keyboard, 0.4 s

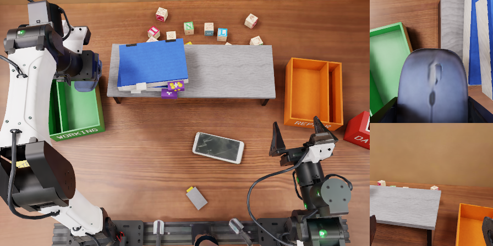R 250 700 224, -14 1 99, 99 1 14, 95. L -263 716 371, 12 96 27, 99 -11 -5, 58. Camera 902, -2 95 31, 100 2 0

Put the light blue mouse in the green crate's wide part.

L> a27 f41 s6 k5 q6 j1 x5
